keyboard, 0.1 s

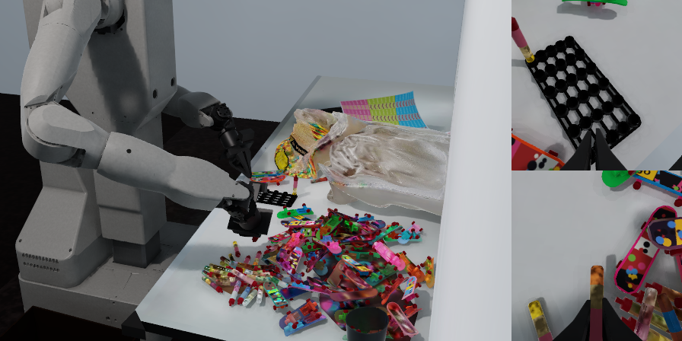R 5 852 1496, 22 76 61, 95 -2 -32, 9. L -21 845 1839, 45 63 -63, -82 0 -58, 4. Camera 903, 0 41 91, 100 0 0

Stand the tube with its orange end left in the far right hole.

R> d1 r4 w4 k2 q2 l1 x7 L> x1
